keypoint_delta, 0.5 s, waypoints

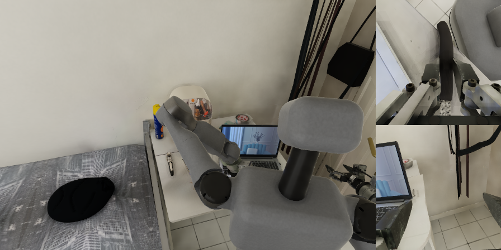R 714 830 727, -6 29 95, 100 3 5, 88. L 296 1034 687, 34 92 -20, -51 0 -86, 17. Camera 1046, 0 62 78, 100 0 0

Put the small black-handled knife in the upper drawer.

L498484501507500511493500487
